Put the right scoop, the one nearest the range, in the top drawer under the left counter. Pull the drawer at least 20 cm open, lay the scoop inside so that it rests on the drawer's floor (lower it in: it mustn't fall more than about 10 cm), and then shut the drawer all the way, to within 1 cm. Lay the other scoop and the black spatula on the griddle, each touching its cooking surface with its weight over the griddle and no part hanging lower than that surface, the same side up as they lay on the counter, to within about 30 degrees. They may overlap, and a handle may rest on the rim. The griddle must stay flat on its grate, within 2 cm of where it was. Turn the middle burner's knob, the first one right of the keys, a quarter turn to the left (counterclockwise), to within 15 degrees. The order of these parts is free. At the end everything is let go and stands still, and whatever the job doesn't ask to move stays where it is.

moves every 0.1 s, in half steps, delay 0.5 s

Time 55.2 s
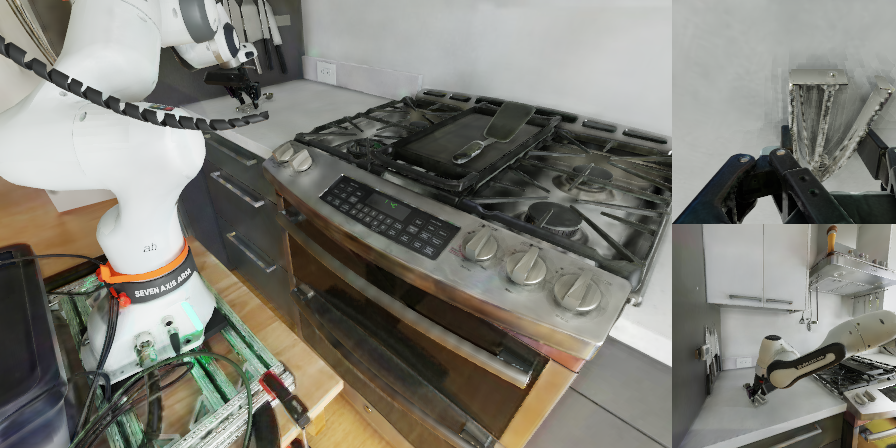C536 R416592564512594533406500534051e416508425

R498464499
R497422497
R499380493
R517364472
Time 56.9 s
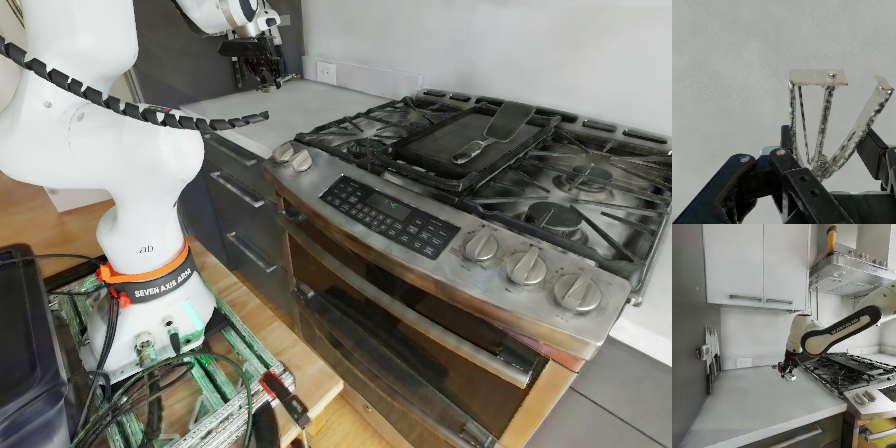C536 R449568530517594529412502547051e425475397

R614458367506506501490
R616458372508506501490
R619460376506504501490
R623460382506504501490
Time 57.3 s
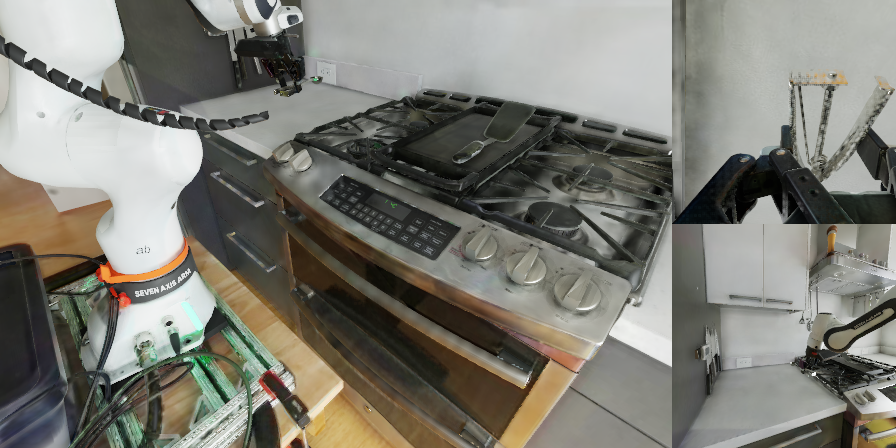C536 R469565507519594527415503553051e428466381

R627462388506506501490
R631462392508506501490
R638466397507506499490
R643466400507506499490
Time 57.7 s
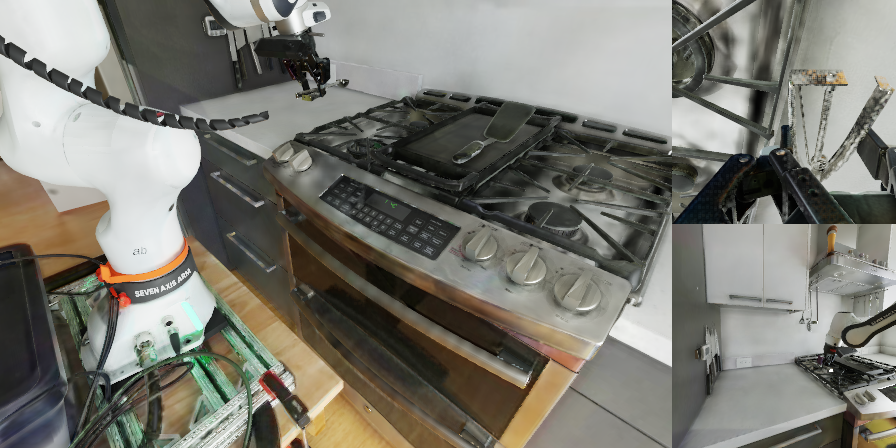C536 R488562484521595525419502558051e430462366

R648468404508506497490
R653468408508506497490
R656470410506506496490
R662468412504506495490
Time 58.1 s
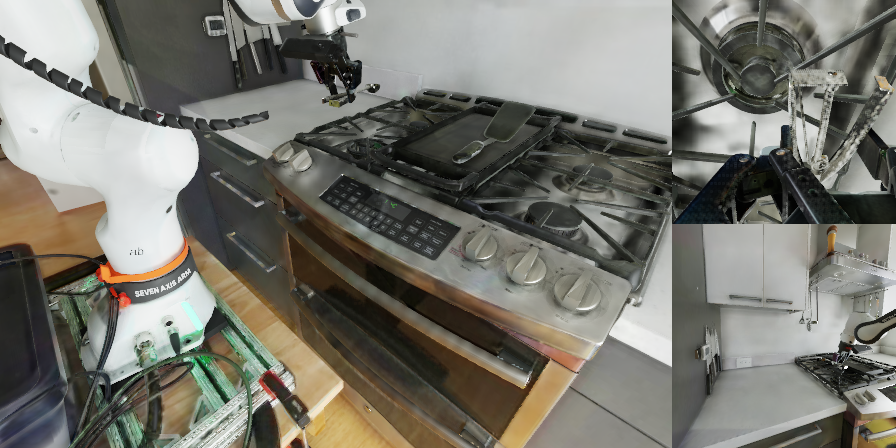C536 R508561464521595524423502564051e431461357

R661468425502506495490
R658472435501506494490
R635486457501504494490
R615498473498502495490
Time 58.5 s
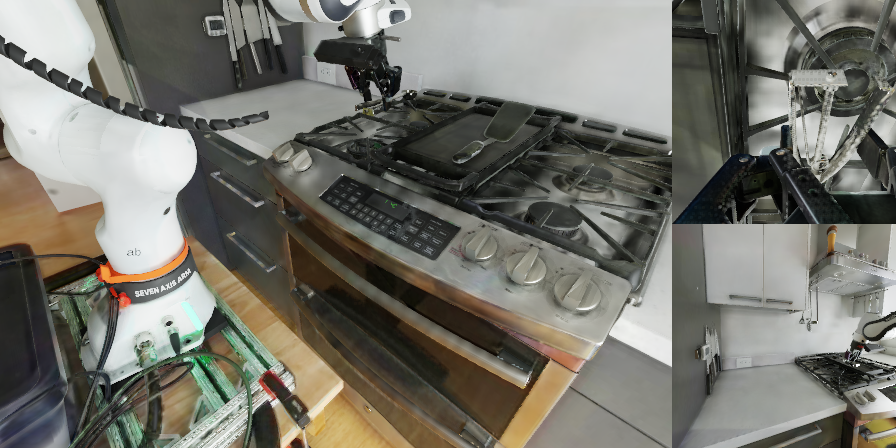C536 R527561445522595524427500568051e433461353

R583518495498498495490
R562534512497496492490
R549544522497494492490
R543548526500494491490
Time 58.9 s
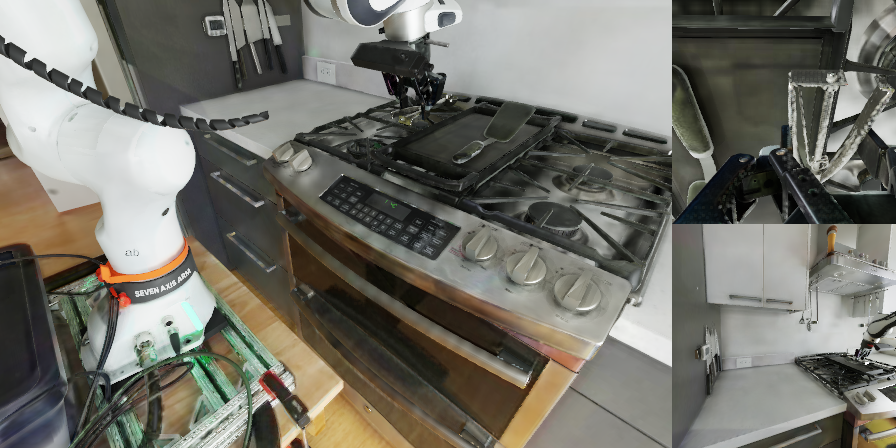C536 R546561429523594525431498573051e436461354

R540538524500494491490
R536526523501494492490
R533514524501494492490
R532506525501494492490
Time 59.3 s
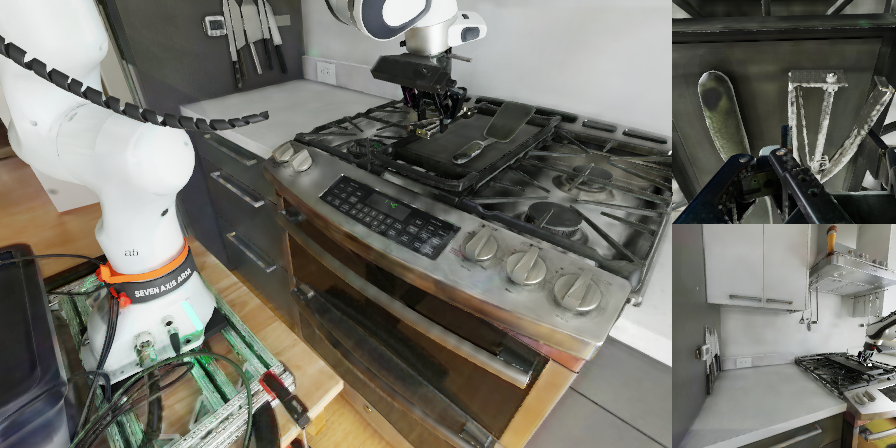C536 R551568426522595523433498574051e439463360

R531498525501494492490
R527494523501494492490
R527492523502494495490
R525492522502494495490
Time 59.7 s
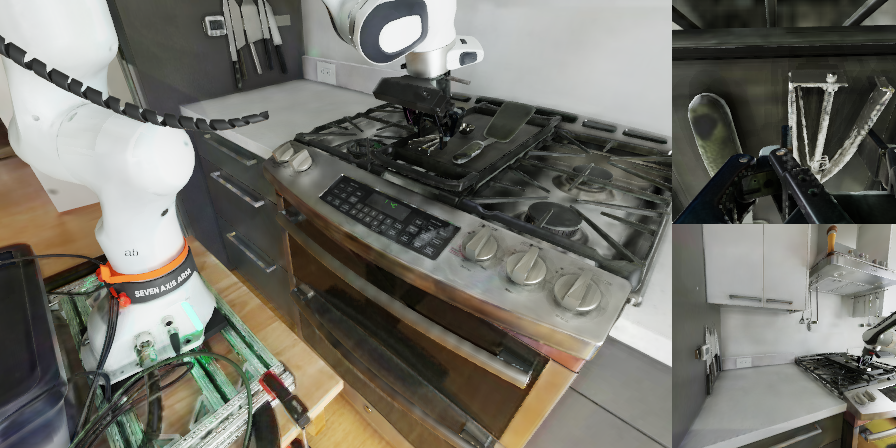C536 R552576426523595522433499574051e441464366

R525492522502494495515
R525492522501494494515
R524492520500496496515
R524492515500498496510
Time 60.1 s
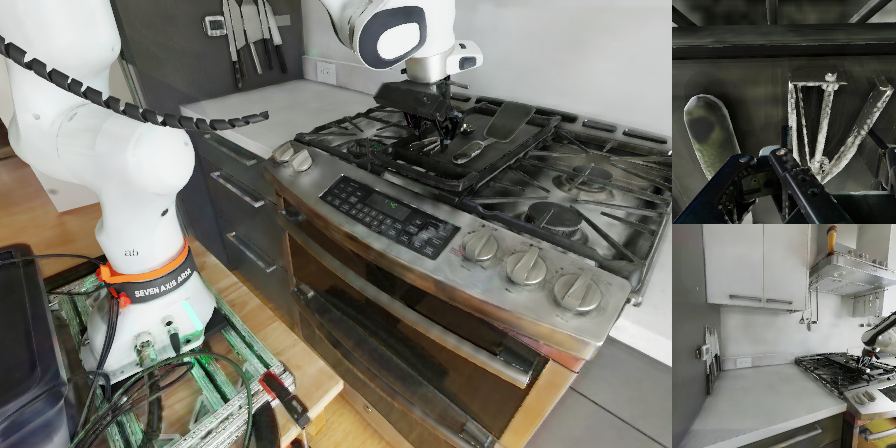C536 R553577426524594523433499574051e442465368

R520492509
R514492504
R504494500
R498496499
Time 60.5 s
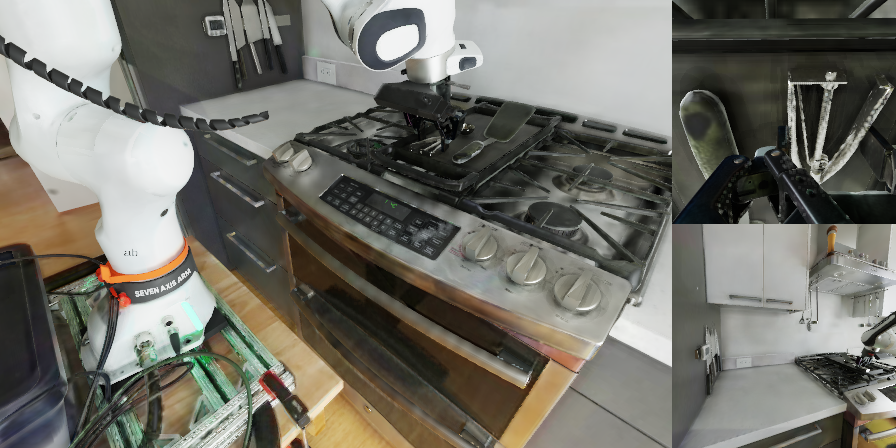C536 R554577428524594524431499573065e442465369

R495498498
R495498498
R495498498
R494498499
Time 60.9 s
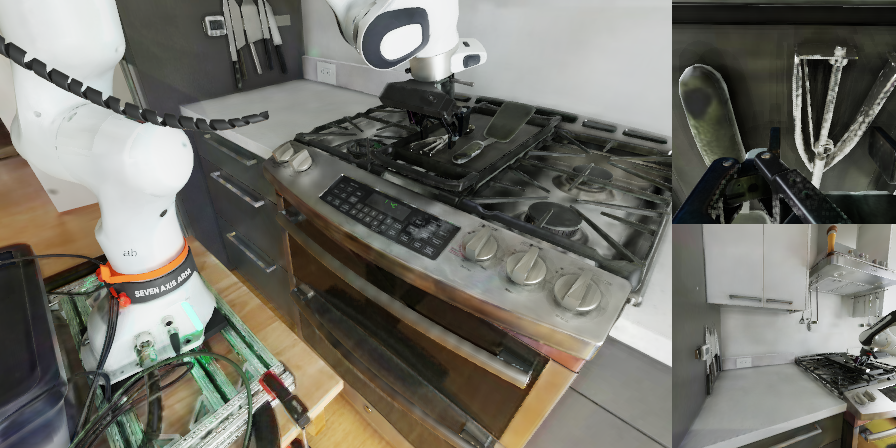C536 R557576429526594524431501572066e443466371

R494498499
R494498499
R494498499
R494498499
R494498499
R494498499
R495500498
R495502498
R495502498
R496502498
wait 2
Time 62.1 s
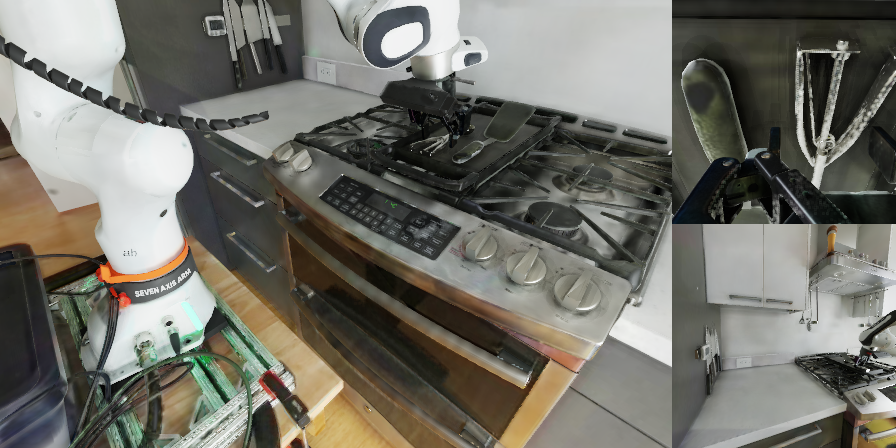C536 R557576429526593524431501572066e443466371

hold
hold
R500482500
R500464500
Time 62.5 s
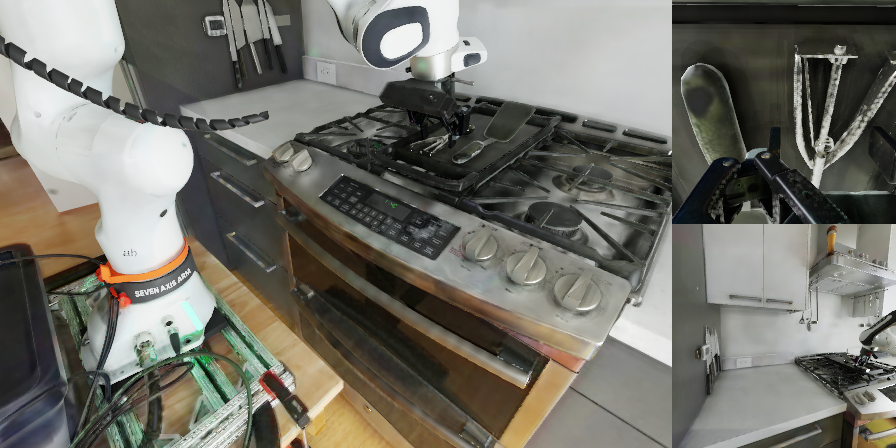C536 R556576429525594524431500572066e443465369

R501426498
R502392495
R500386471
R497394448
R492432400500502500495
R487464363500502500495
R479490331500502500492
R471502319
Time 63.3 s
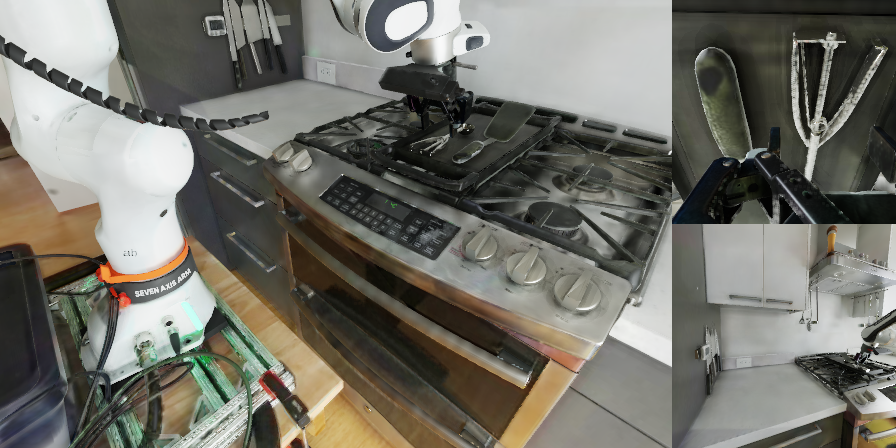C536 R556565428525594524430501572066e440463363

R466502316502498501493
R465500318
R467498319504494500493
R469498320503494497500
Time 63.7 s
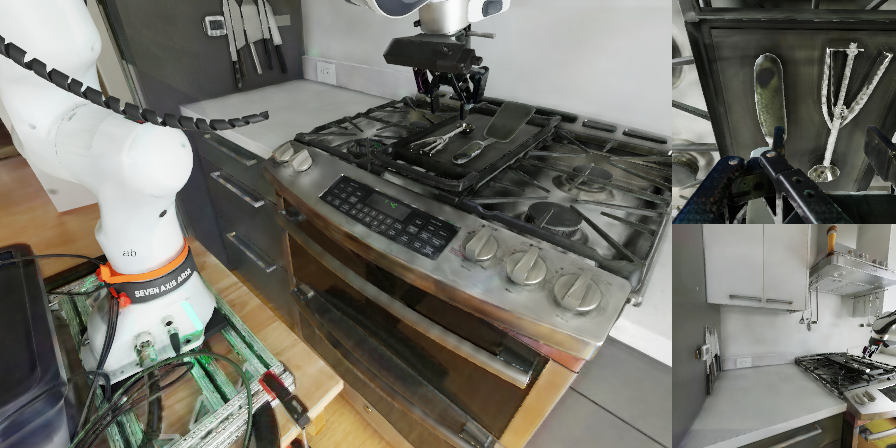C536 R556556411526594523432501573061e435462349

R472498323503494497493
R474498328502496496500
R481506351502496496495
R487516372
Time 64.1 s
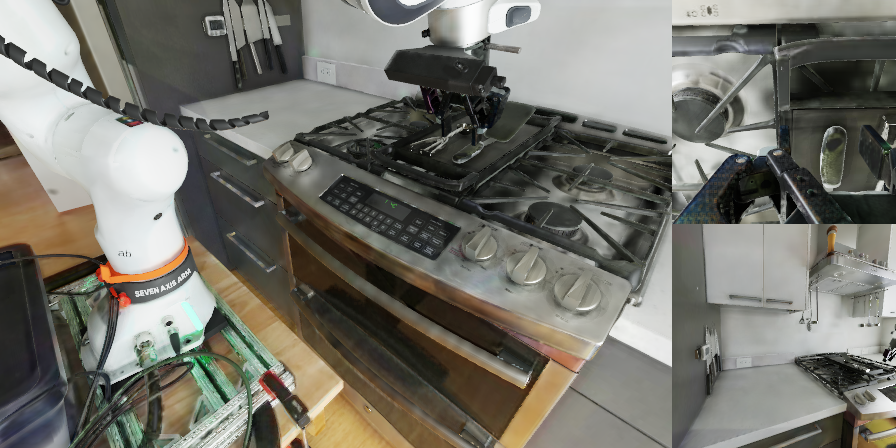C536 R552557381525594522433501574053e427463333

R502540418
R512560453
R525578489
R539586511495498496500
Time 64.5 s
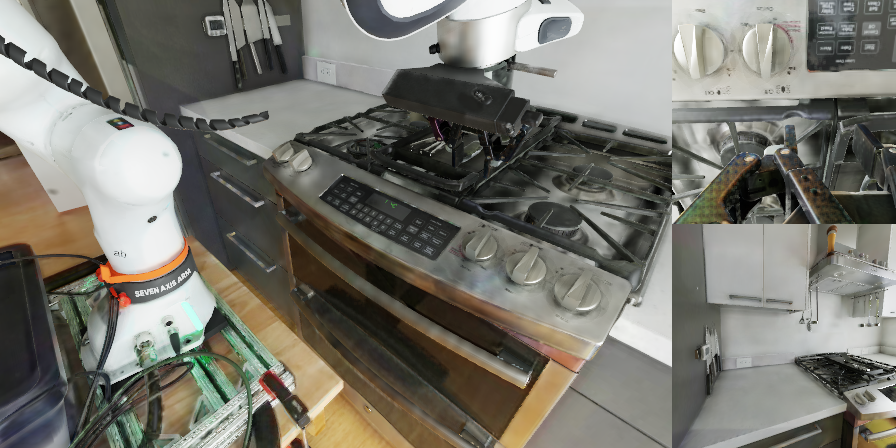C536 R548558354525594524432500574046e419466322

R544584515495498496500
R545576511494500495500
R543558502494500495500
R540542494492502494500
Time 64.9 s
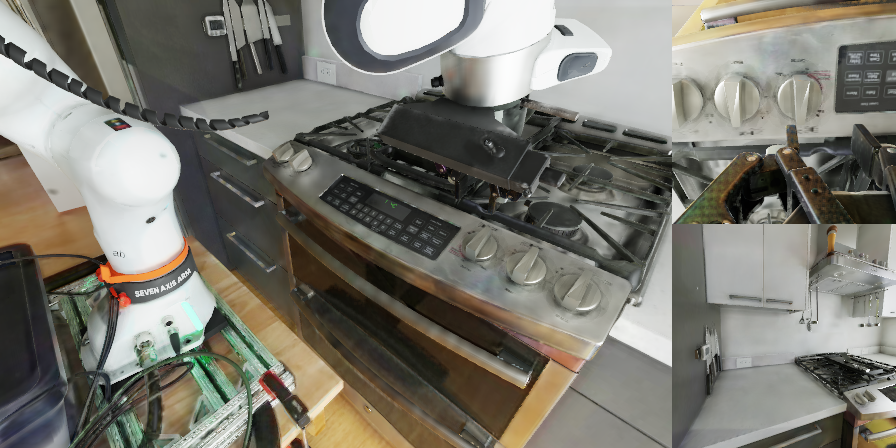C536 R546565344524593526431497573044e418467318

R537530490494502495500
R535522489494502493500
R534510487494502493500
R531500485494502493500
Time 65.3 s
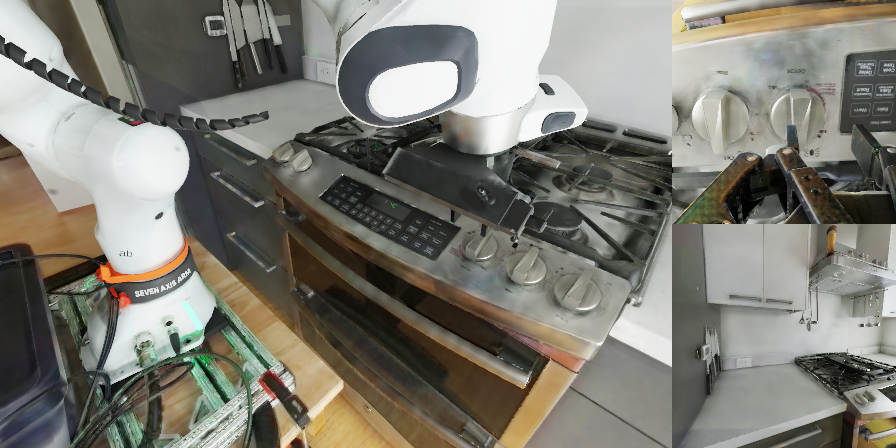C536 R548576349523593527430496572044e426467319

R529494484494502493500
R530490483494502493500
R530490483495502491500
R530490483495502491500
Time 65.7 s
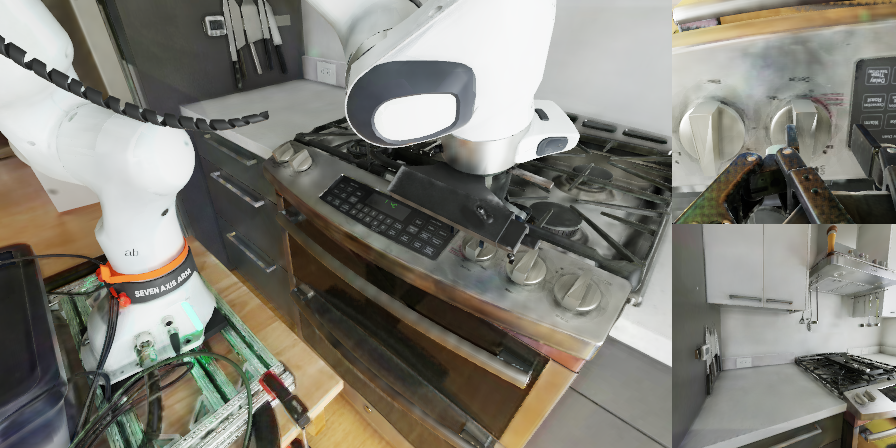C536 R550583350522594527430496572044e432466321

R526492485494500493500
R517494490495500498500
R511496496
R503500497
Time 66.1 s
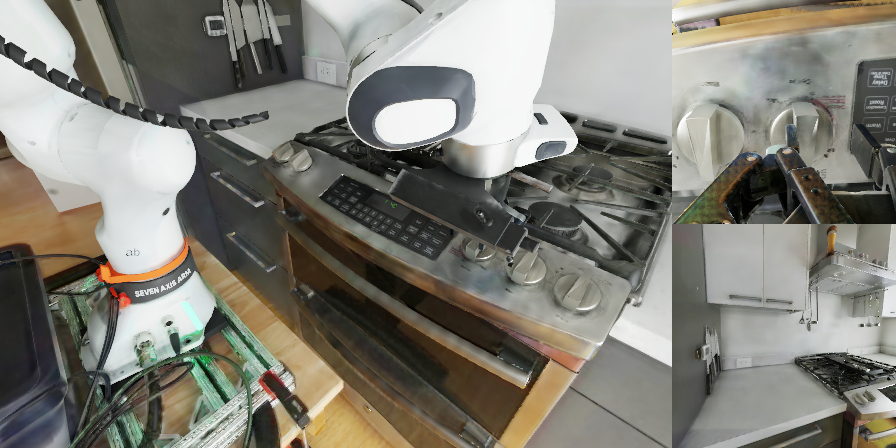C536 R550583350523594527431496572044e433466322

hold
hold
hold
R497500503
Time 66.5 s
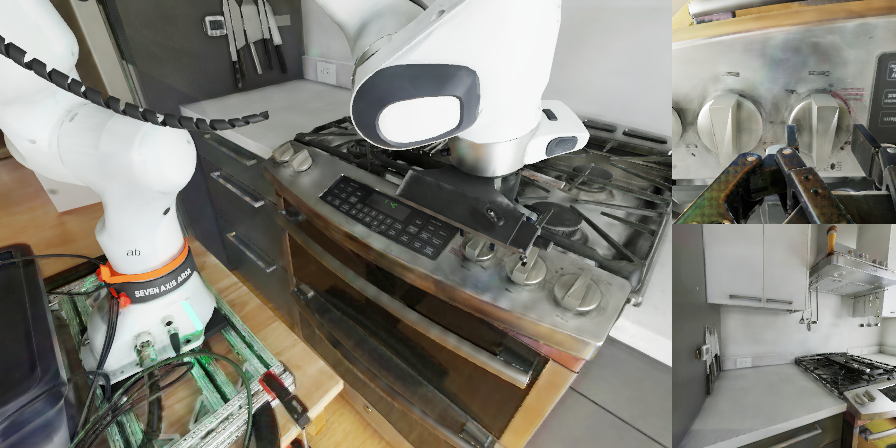C536 R553582348525594524431500572044e434466324

R497498503
R498498505
R498498505
R498498505
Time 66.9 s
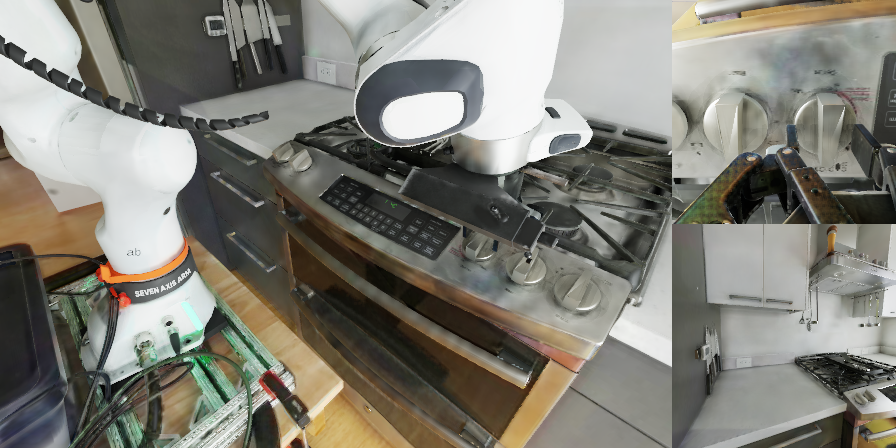C536 R554582347525594523431501572044e434465326

R498498505
R497500503
R497500503
R497502503
R496502500
R496502500
R496502500
hold
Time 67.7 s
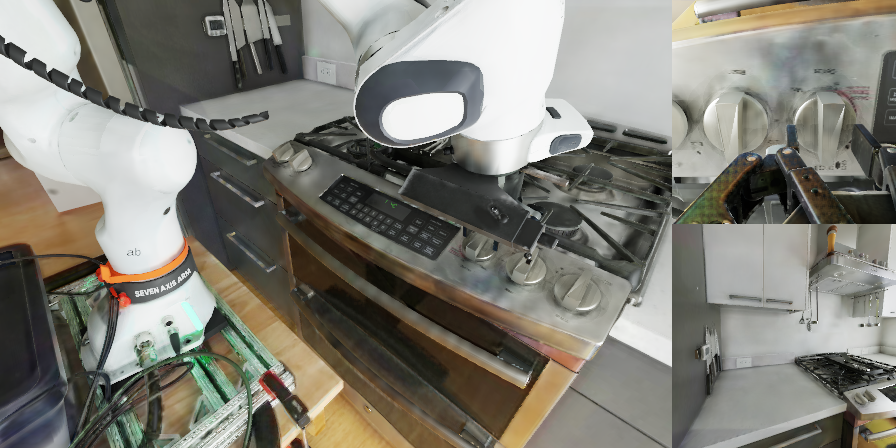C536 R554582348526594524431500572044e434466325

hold
R500502500498500499460
R500500500498500499460
R501500498498500499460
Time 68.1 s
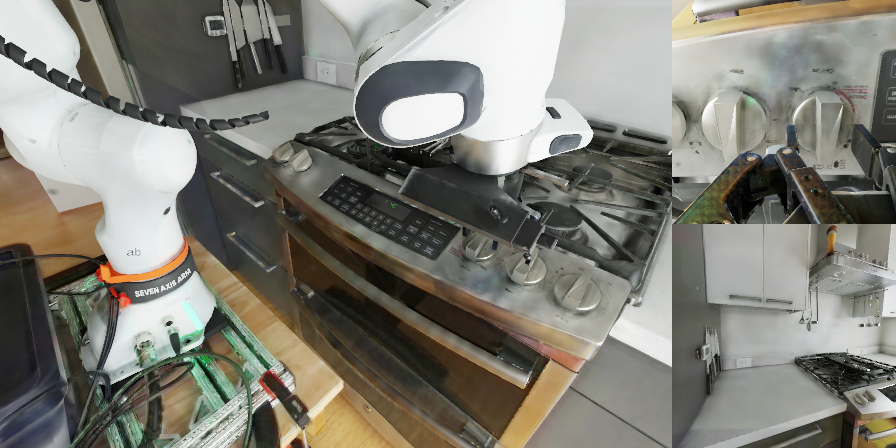C536 R554582348525594524431500572044e434466325

R501500498498500499468
R502502496498500499477
R502502495499502497486
R502502495499502497485
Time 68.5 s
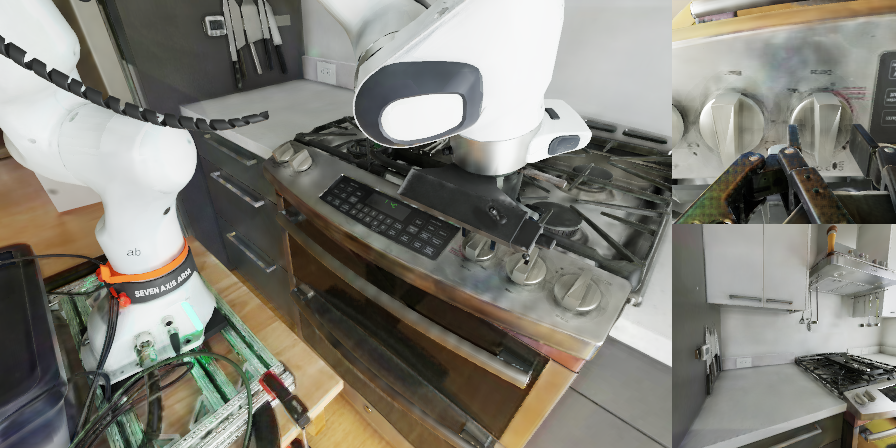C536 R553582348525594524431500572037e434466325

R502502495499502497485
R502502495
R502502495
R502502495
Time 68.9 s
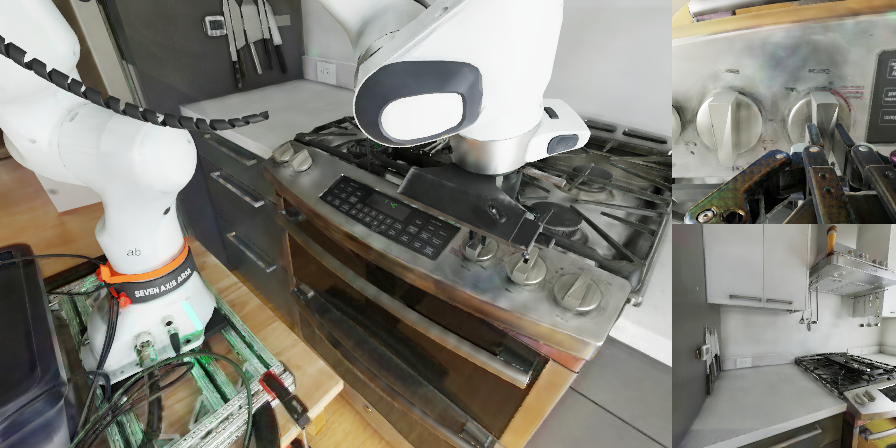C536 R553582349525594525431500572015e434466324

R502502495
R502502495495486496490
R502502495491472491490
R502502495483442484490
R502500495477418477490
R502500495473398473490
R502500495472384470490
R502500495470378469490
R502500495470374469490
R503500493471378472490
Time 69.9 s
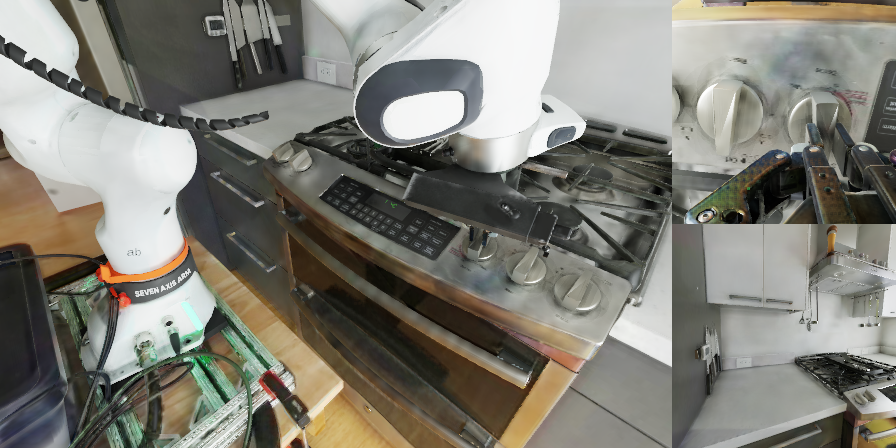C536 R553582349525594523416509554015e434467322

R503500493473384473490
R505500494478404479490
R505500494482424486490
R505500494490452493490
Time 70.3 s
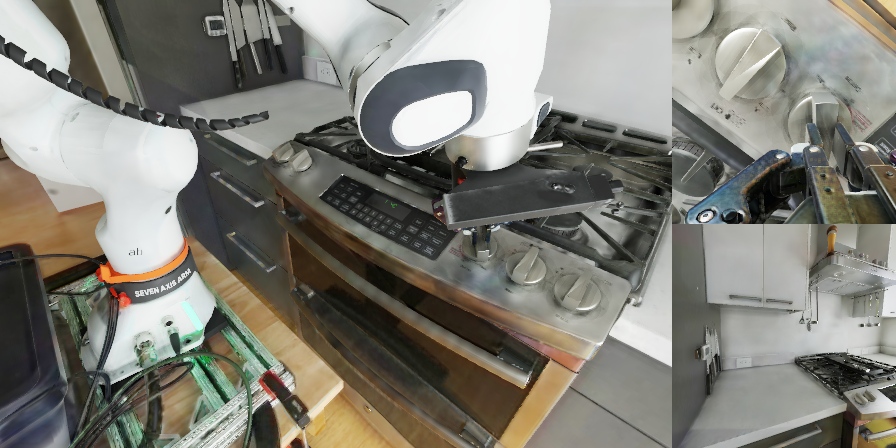C536 R553582349527594522404529495015e432471313

R505500494496474498490
R505500494499488502490
R507502494501494503490
R507502494500496504525
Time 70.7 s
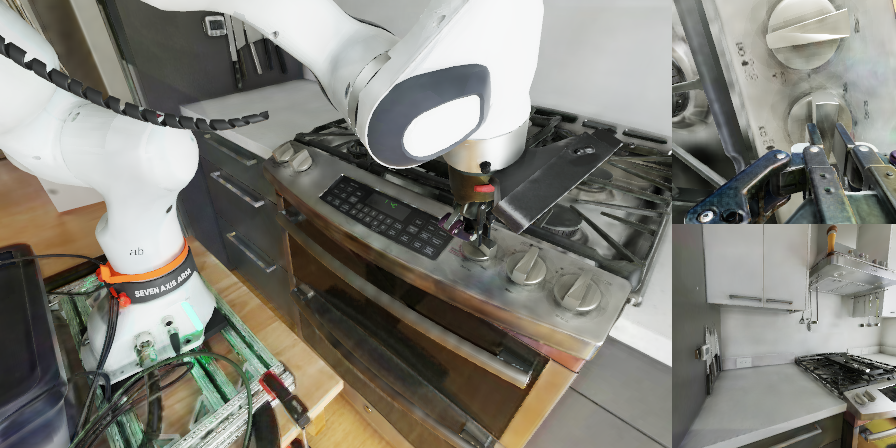C536 R553582349528593523425536444015e431476304

R507502494500496504525
R507502494500498504525
R505500498501500503517
R503500503502500501508
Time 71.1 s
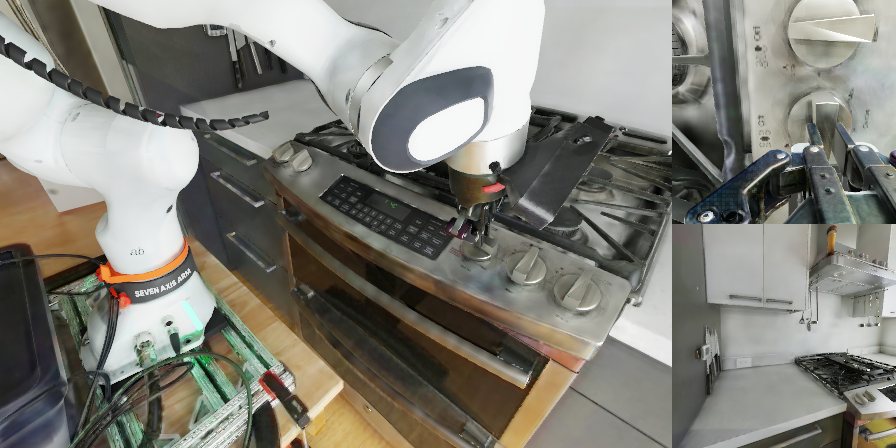C536 R553582349528593523432537436015e431478301

R500500504
hold
hold
R495488496
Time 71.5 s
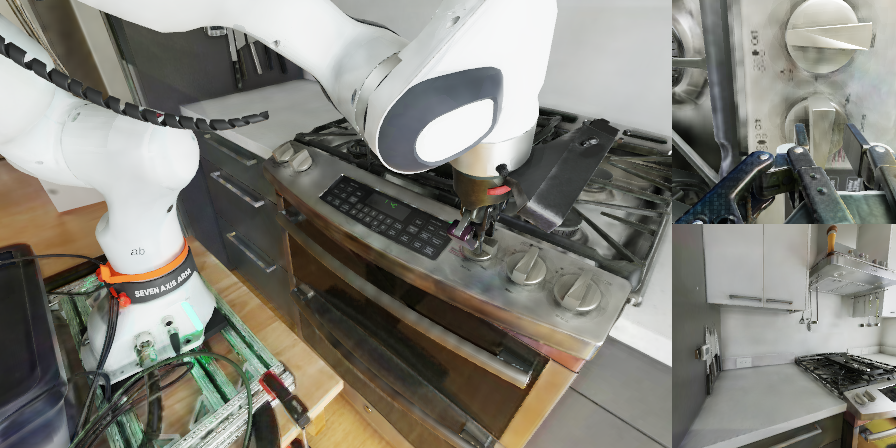C536 R553582347526593524432535435040e431479300

R492474492
R483442484
R476414476
R470404474
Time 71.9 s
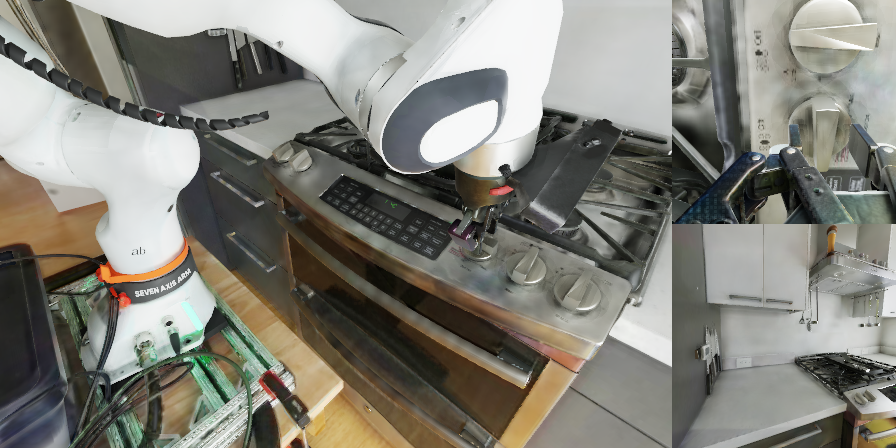C536 R554582348526593525433536435040e431480299

R469406475
R472428485
R475448493
R480470500
R485484504
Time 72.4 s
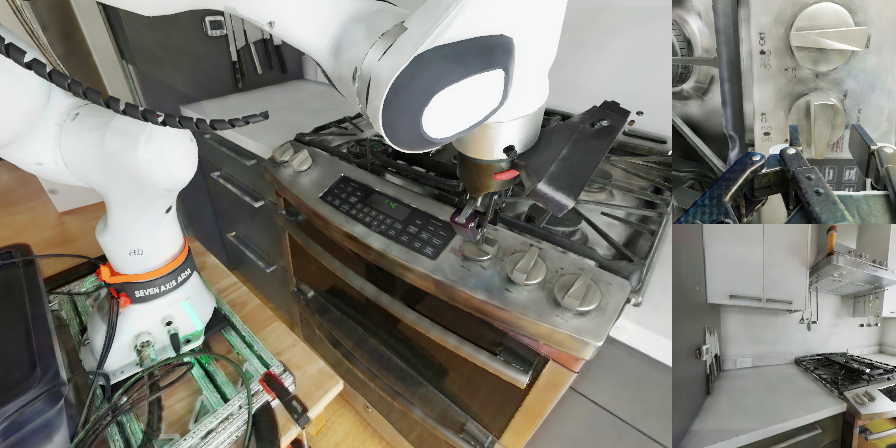C536 R552573345526594523433534434040e426480298

R489492506
R489494506
R489494506
R489494506
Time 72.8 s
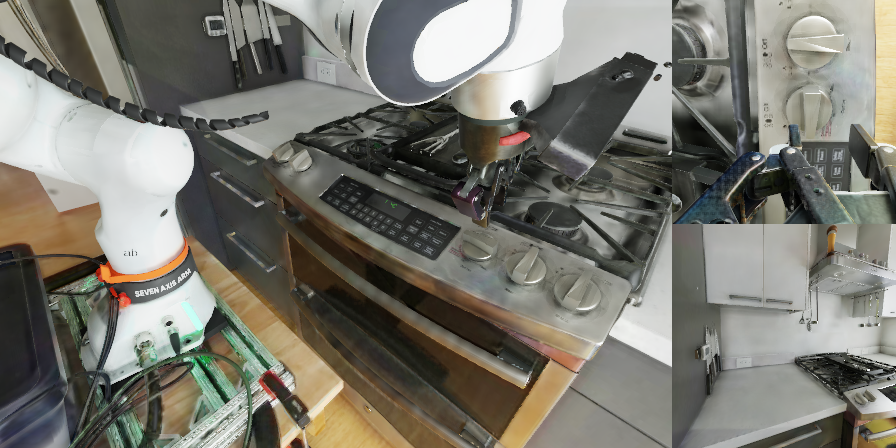C536 R550565342527594523433535435040e420482296

R490496502
R494500499
R494504499
R496506500
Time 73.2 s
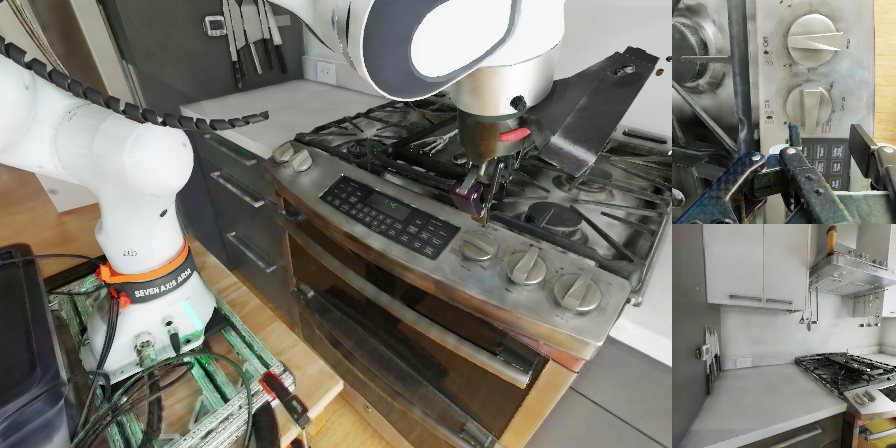C536 R550564343527593524433536435040e419482295

R497506501
R500506500
hold
hold
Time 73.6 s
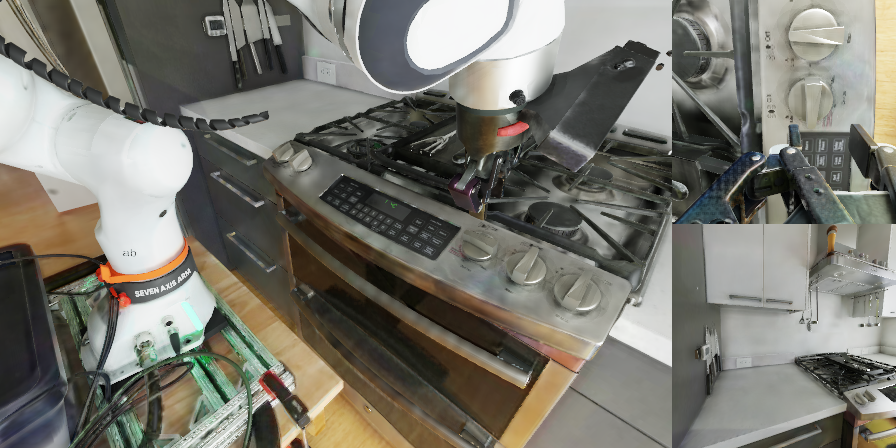C536 R549562343526593525433536436040e418482296

hold
hold
hold
R504498502
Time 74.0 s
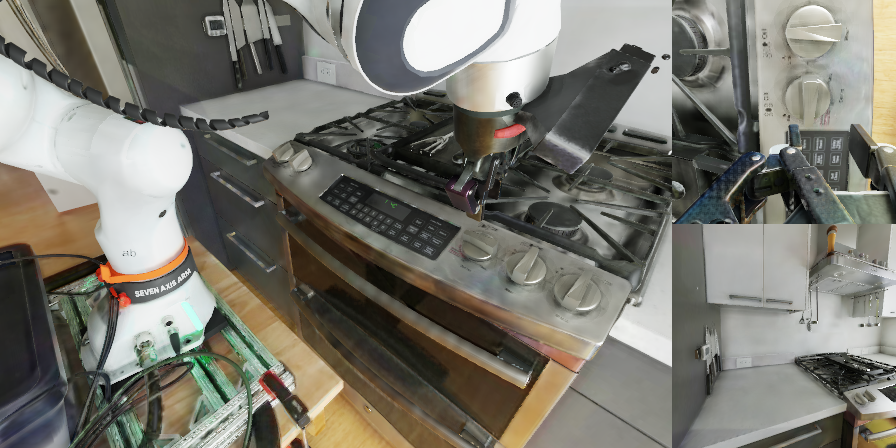C536 R548563343526593525432536435040e418482296

R504498502
hold
hold
hold
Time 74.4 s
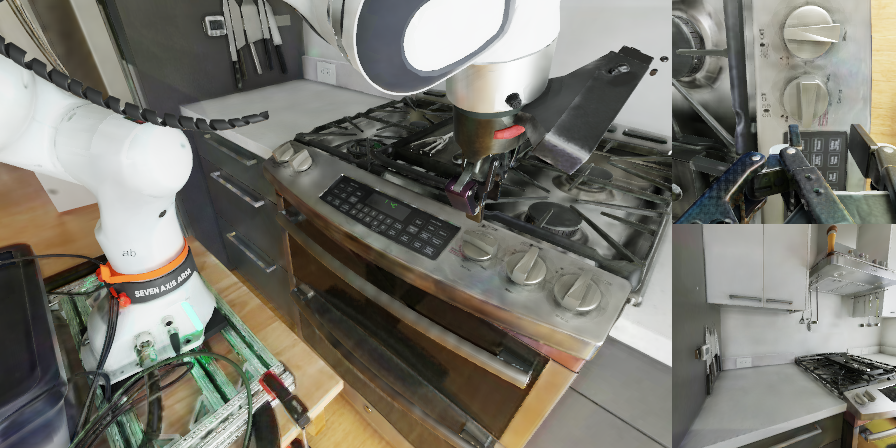C536 R548564343525594524432535435040e418481296

hold
hold
hold
hold
hold
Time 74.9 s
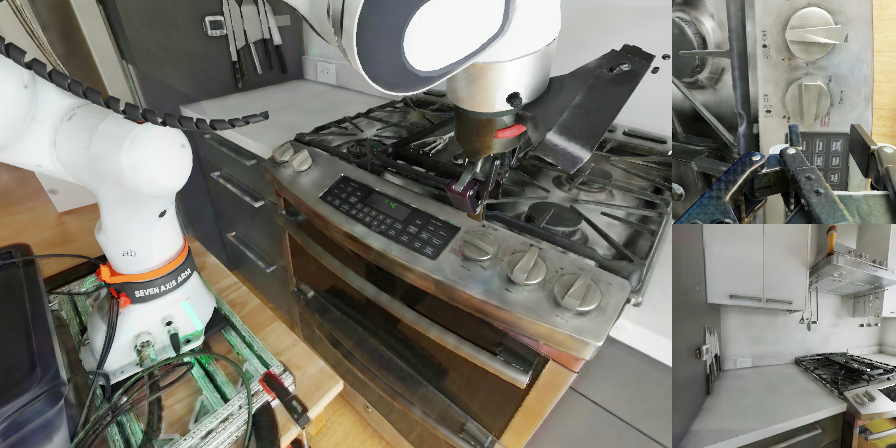C536 R548563343526593524433536435040e418481296

hold
hold
hold
hold
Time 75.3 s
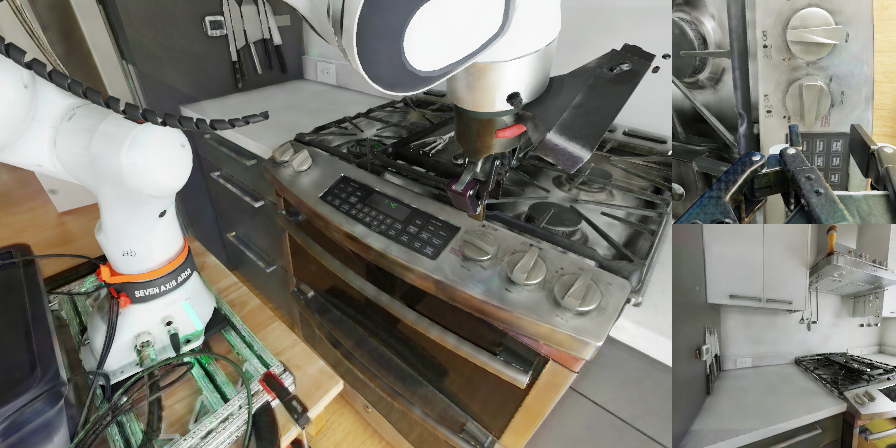C536 R549563343526593524433536435040e418481296

hold
hold
hold
hold
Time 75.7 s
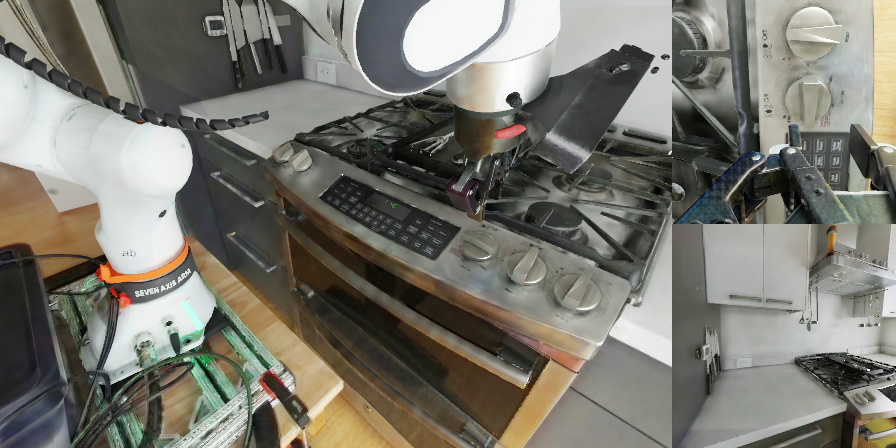C536 R548563343526593524433536435040e418481296

done
